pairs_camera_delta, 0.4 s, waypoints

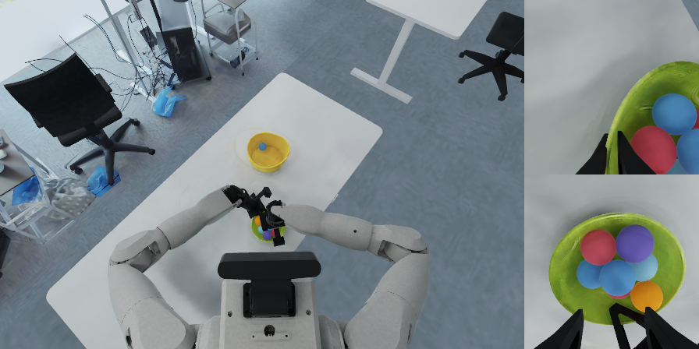R 39 203 1261, -4 34 94, -97 19 -12, 47. L 12 169 1362, 63 41 66, 33 63 -70, 7. Camera 1322, 0 -47 -88

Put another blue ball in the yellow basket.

R: position x=-5 y=+23 z=+51 rotation rx=-0.3 ry=+0.1 rz=+0.3 grip=+1 | L: position x=+0 y=+0 z=+0 rotation rx=+0.1 ry=+0.0 rz=+0.0 grip=-7
